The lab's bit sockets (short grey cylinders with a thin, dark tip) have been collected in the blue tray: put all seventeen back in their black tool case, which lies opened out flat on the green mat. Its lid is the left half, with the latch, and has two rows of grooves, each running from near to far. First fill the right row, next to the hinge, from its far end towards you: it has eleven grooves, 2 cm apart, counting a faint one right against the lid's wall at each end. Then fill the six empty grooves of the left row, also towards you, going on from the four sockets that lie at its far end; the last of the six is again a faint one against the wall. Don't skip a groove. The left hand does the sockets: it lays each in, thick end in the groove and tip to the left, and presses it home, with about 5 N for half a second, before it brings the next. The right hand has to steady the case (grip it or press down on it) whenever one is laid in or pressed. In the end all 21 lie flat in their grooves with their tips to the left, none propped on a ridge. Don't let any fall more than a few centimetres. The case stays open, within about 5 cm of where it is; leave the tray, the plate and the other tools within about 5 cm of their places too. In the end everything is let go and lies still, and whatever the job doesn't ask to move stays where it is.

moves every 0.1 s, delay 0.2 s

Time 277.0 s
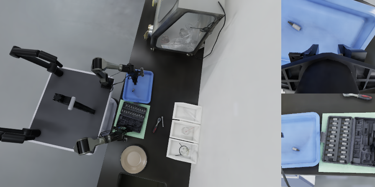C575 R470829262510594534599495484000 L494818372518598503487500599044

R496511499 L494501468489466500482
R496511499 L492505461488458502491
R496511499 L492508458487454503500
R496511499 L491515458488453507500
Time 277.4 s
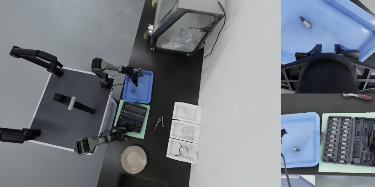C575 R470829262510594534599495484000 L493819365517598501461506592027

R496511499 L491522459490453510500
R496511499 L492523468493463510500
R496511499 L494520475495473509500
R496511499 L497511486497485505500
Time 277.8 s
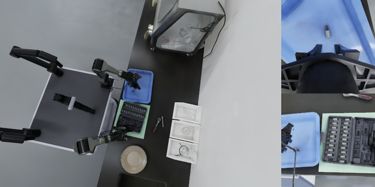C575 R470829262510594534599495484000 L490824352511599499417510555027

R496511499 L498506492499493504500
R496511499 L498504495499498503500
R496511499 L498504496500499503500
R496511499 L497504497500500503500
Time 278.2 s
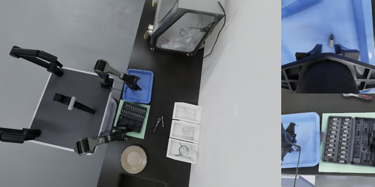C575 R470829262510594534599495484000 L490826349510600499411509545027

R496511499 L497503497500500503500
R496511499 L497502497
R496511499 L497501498
R496511499 L498501499
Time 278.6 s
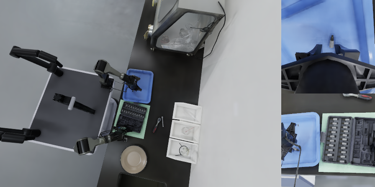C575 R470829262510594534599495484000 L490826348509600499411509545027

R496511499 L498501500
R496511499 L498500500
R496511499
R496511499
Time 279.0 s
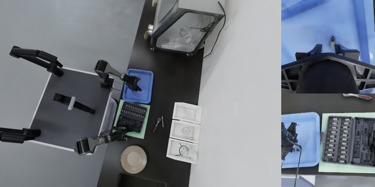C575 R470829262510594534599495484000 L490826348508600498411508545027

R496511499
R496511499
R496511499
R496511499 L497508501500500503500
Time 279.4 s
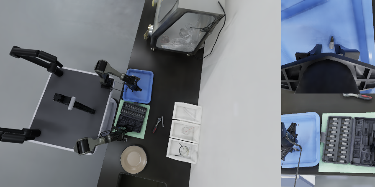C575 R470829262510594534599495484000 L490826348508600499411507545027

R496511499 L495515502501500506500
R496511499 L494518502502500507500
R496511499 L494518503502500507500
R496511499 L495513503502500505500
R496511499 L497509502501500504500
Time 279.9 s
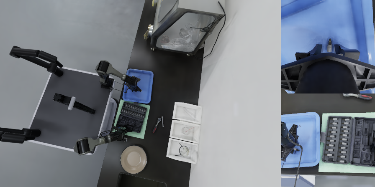C575 R470829262510594534599495484000 L488831348502600500410502544027

R496511499 L498505502
R496511499 L497506502
R496511499 L496506502501501502481
R496511499 L496505502501501502481
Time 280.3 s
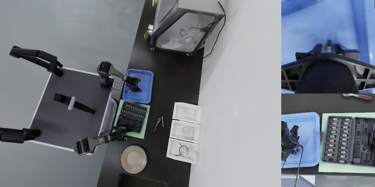C575 R470829262510594534599495484000 L488832348499600500410499544026

R496511499 L495505503501500502492
R496511499 L495505503
R496511499 L495505503
R496511499 L495505503
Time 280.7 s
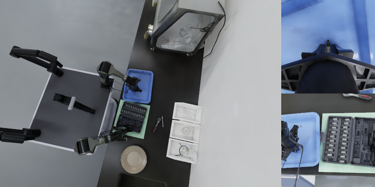C575 R470829262510594534599495484000 L488832348499600500410499544011

R496511499 L495505502
R496511499 L495505502
R496511499 L495505503
R496511499 L495505503
R496511499 L495495502
R496511499 L495485502
R496511499 L495478501500503499500
R496511499 L498471499499505494500
R496511499 L499464494497516489500
R496511499 L497461490497525487500
R496511499 L492471485499539490500
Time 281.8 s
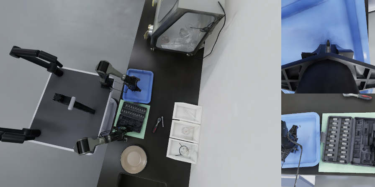C575 R470829262510594534599495484000 L487826348502600499412502548011

R496511499 L489483480501547495500
R496511499 L487492475503557498500
R496511499 L486495473503562498500
R496511499 L487494471503566498500
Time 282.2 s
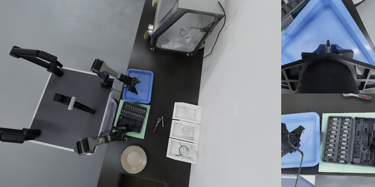C575 R470829262510594534599495484000 L484820343507600497439507579011

R496511499 L488494470502567498500
R496511499 L488494469501568498500
R496511499 L488496469501568498500
R496511499 L488496469500567498500
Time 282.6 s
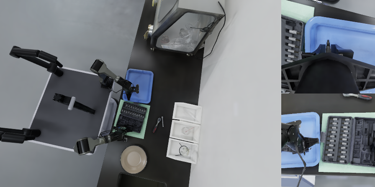C575 R470829262510594534599495484000 L479819334503600496508504600011

R496511499 L488496469500567498500
R496511499 L488498469499567499500
R496511499 L487500469499566500500
R496511499 L488505470499562502500
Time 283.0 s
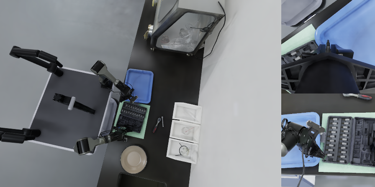C575 R470829262510594534599495484000 L474819325500600496575503566011

R496511499 L488508471500558503500
R496511499 L490507476499547504500
R496511499 L492505480499539503500
R496511499 L495501486498525502500
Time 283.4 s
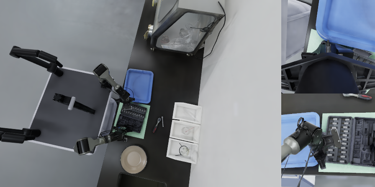C575 R470829262510594534599495484000 L470823315493600500600507495011

R496511499 L496499490498516502500
R496511499 L498497494498508501500
R496511499 L498495496498504501500
R496511499 L498494496
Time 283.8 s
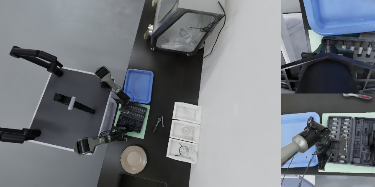C575 R470829262510594534599495484000 L469825312490599502596510473011

R496511499 L498494496
R496511499 L499494496
R496511499 L499494497
R496511499 L499495497
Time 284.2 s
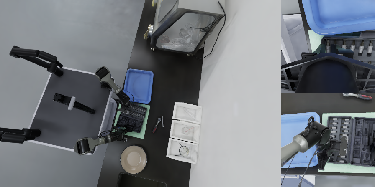C575 R470829262510594534599495484000 L469825312490599502596510472011

R496511499 L499496498
R496511499 L500497499
R496511499 L500497499
R496511499 L500498500
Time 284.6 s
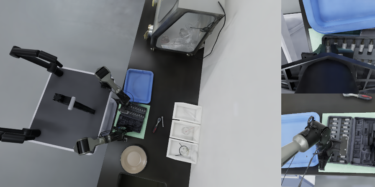C575 R470829262510594534599495484000 L468825312489599501595511472011

R496511499
R496511499
R496511499
R496511499
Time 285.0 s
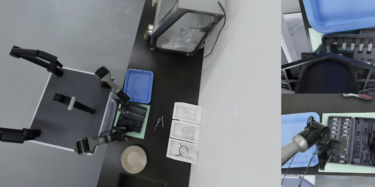C575 R470829262510594534599495484000 L468824312490599501595510472011

R496511499
R496511499 L499508502502499502500
R496511499 L498515503505499504500
R496511499 L498515503505499504500
R496511499 L498514503504500503500
R496511499 L499508502502500502507
R496511499 L500504501501500501507
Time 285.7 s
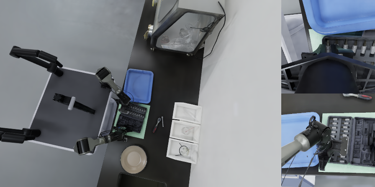C575 R470829262510594534599495484000 L468827312487599503595514472011

R496511499 L501499500500502498500
R496511499 L502495499499504496500
R496511499 L502495499499505495500
R496511499 L503497500499506494500
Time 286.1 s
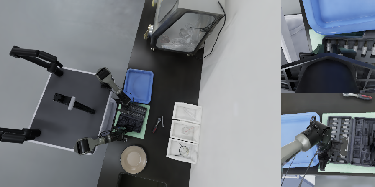C575 R470829262510594534599495484000 L468827312487599503595513472017

R496511499 L506500499498514488500
R496511499 L509502497496521481500
R496511499 L511501495494527476500
R496511499 L513501494494529475500
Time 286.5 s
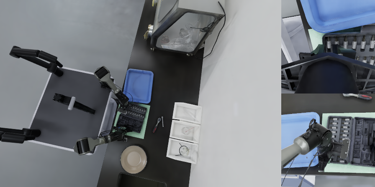C575 R470829262510594534599495484000 L467825311494600502593506463017

R496511499 L515499492493530475500
R496511499 L516497490493530476500
R496511499 L514498490494524481500
R496511499 L512500491495518486500
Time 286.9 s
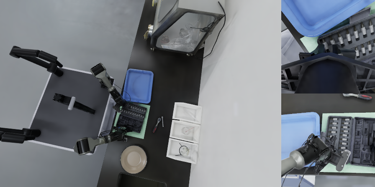C575 R470829262510594534599495484000 L469825311519598492572481434017

R496511499 L509500492497511491500
R496511499 L508499492497506494500
R496511499 L507499492497504495500
R496511499 L507499492497503496500
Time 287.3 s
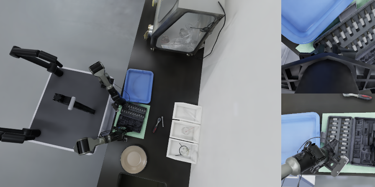C575 R470829262510594534599495484000 L471825310526596487561474425017

R496511499 L506499493498503496500
R496511499 L506499493498503496500
R496511499 L504505495500502498500
R496511499 L502511498502501501500
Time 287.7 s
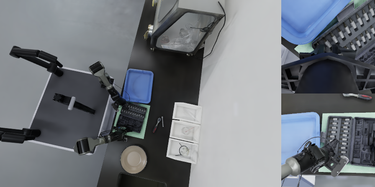C575 R470829262510594534599495484000 L471825309528595486558471424017

R496511499 L500513501503500502500
R496511499 L499513502503500502500
R496511499 L500509501
R496511499 L500506501
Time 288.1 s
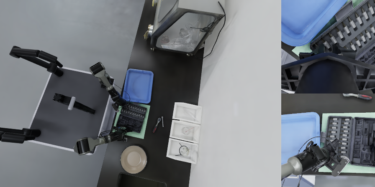C575 R470829262510594534599495484000 L472827309528595486558472423017

R496511499 L500506501
R496511499 L500506501
R496511499 L500506501
R496511499 L500506501
R496511499 L500506501
R496511499 L500505501
R496511499 L500496501
R496511499 L500486501
R496511499 L504477506498496499529
R496511499 L508470512494493498529
R496498499 L521465527489482496515
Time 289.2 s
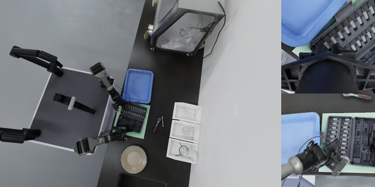C575 R470829262510594534599495484000 L472826309527595487557473422023

R496486499 L532465541486473496500
R494471496498498496540 L539469553486466497500
R494456494499496488540 L542473557486463498500
R492448487496492479534 L542477556486464498500
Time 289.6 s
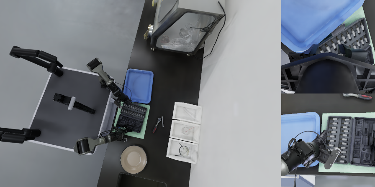C575 R468828261508594532599497484011 L482815320537591483572461443045

R486450480492489476514 L540479553487465497500
R484458475489487475500 L531482537490474497500
R486463473487486475500 L524483522492482496500
R492474480489489480500 L515487509494491497500
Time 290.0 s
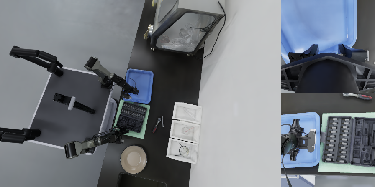C575 R465813257524592529597477493045 L492811337542590488586456474045

R497482486491492484500 L509490502495495498500
R502489493495495489500 L506492499496497498500
R506493498498497493500 L505493498497498498500
R508495500499498495500 L505493498497498498500
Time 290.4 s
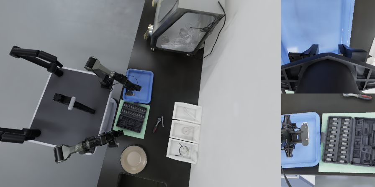C575 R459805250538590523591459508045 L496809341545589490588454485045

R508496501499499495500 L505493498497498498500
R508496501500500495500 L504494498498499498500
R508496501500500496500 L503496498
R507497501500500497500 L502497499
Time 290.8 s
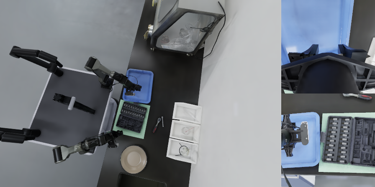C575 R460805249539589523590458509045 L497808341545589489588454486045

R504498501 L502498499
R503498501 L502498499
R503499500 L501498499
R502499500
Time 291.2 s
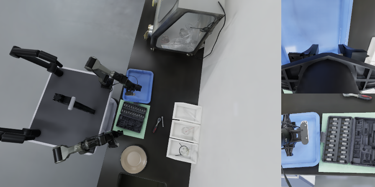C575 R461804249541588522589456509045 L497808341546588489587453487045

hold
hold
hold
hold
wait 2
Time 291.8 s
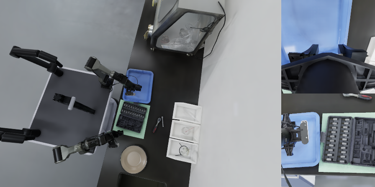C575 R461804250542588523589455509045 L497807340546588488587453487045

hold
hold
hold
hold
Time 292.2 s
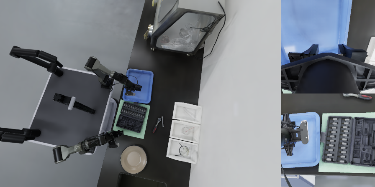C575 R461804250542588522589455509045 L497807340546588488587453487045

hold
hold
hold
hold
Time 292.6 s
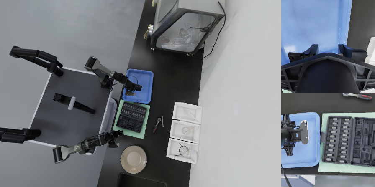C575 R461804250542588522589455509045 L497807340546588488587453487045

done
